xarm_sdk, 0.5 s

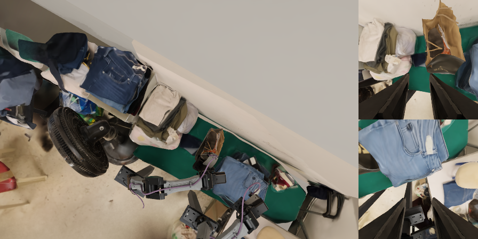R 213 -351 374, 8 -14 -99, -27 -96 11, 44. L 318 -46 334, 49 30 -82, 1 -94 -34, 35. Camera 295 92 1698, 11 6 -99, 51 -86 0
right.set_servo_cartesian([213.2, -350.7, 374.1, 173.7, -6.6, -14.8])
right.set_gripper_position(422)
left.set_servo_cartesian([317.8, -45.7, 334.0, -157.5, -27.4, -10.2])
left.set_gripper_position(328)

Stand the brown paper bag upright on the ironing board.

right.set_servo_cartesian([213.3, -350.7, 374.2, 173.7, -6.7, -14.7])
right.set_gripper_position(430)
left.set_servo_cartesian([313.2, -66.2, 364.4, -166.9, -31.7, -3.2])
